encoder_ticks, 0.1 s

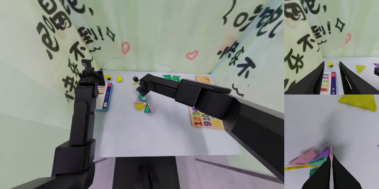R joints -46 7 79 -62 -53 -10 66, 559 20 45, 7 11 -99, 71 -70 -3, 4. L joints 0 -10 2 111 1 1 -34, 574 266 275, 98 8 -20, 5 -99 -15, 40. Torso joints 30. Base. Camera 219 25 627, 50 1 -87, 0 -100 -1
1525,2133,2945,1338,1441,1930,2800,4,2049,1938,2071,3314,2054,2058,1666,40,30,0,0,2048

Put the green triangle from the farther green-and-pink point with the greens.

1517,2144,2941,1300,1439,1912,2826,0,2049,1938,2071,3314,2054,2058,1666,39,30,0,0,2048
